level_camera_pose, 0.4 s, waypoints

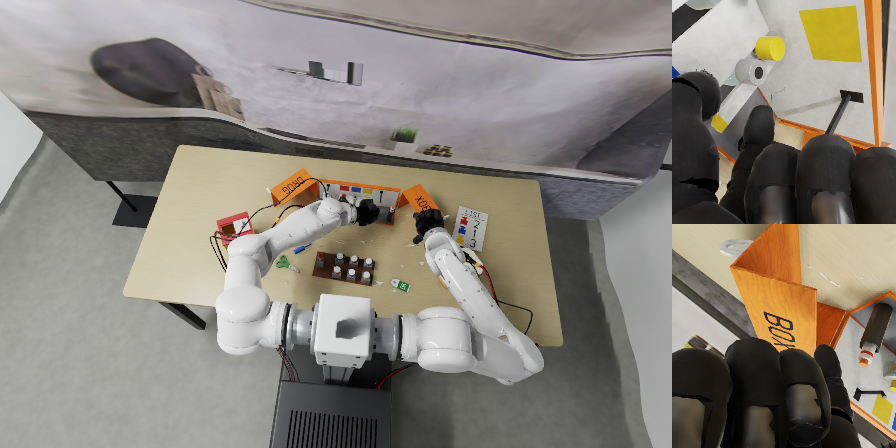R 326 1206 599, 0 100 7, -15 7 -99, 66, tips -66 -123 188, -47 -207 192, -25 -129 97, -21 -133 86, 2 -125 79. L 133 1294 729, -4 82 57, 99 -6 15, 25, tips -36 131 201, -15 161 194, -20 121 109, -9 124 99, 0 122 84. Camera 1372, 1 89 46, 100 -1 0
R581801400500600507485507401066t500500500i500500500m500500500r500500500l500500500 L533823432496582557599494515025t500500500i500500500m500500500r500500500l500500500

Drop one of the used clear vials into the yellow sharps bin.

R581801400500600507485507401068t501500500i501501500 L534826437496582557599495515024t499499500i500501500
